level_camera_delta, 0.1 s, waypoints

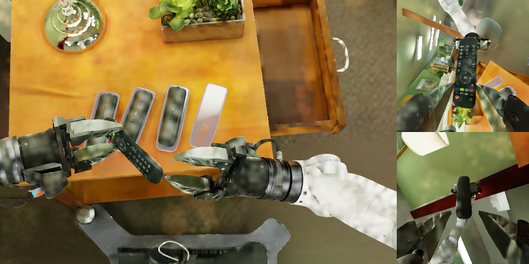R -34 827 174, -95 -31 4, -30 87 -39, 64. L -146 817 235, 92 26 30, -14 92 -37, 42. Camera 1099, 0 96 29, 100 0 0

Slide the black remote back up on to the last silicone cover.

R500499501500500500501 L499499502500499501458
